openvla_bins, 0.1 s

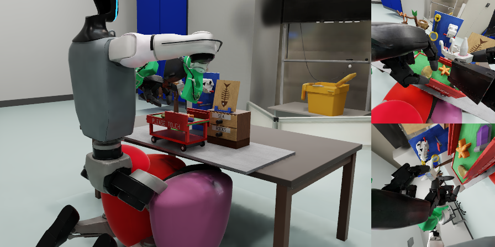R -16 -126 1204, 18 30 94, -97 23 12, 25, tips 4 70 132, 2 104 125, -42 41 60. L -77 -70 1233, 40 90 -16, -82 27 -51, 25, tips 5 -70 129, 0 -104 126, -42 -40 59. Camera 352, 0 -98 -20

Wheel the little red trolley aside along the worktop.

128 128 128 128 128 128 0 128 128 128 128 128 128 128 128 128 129 132 127 128 128 128 59 128 128 128 128 128 128 128 128 128
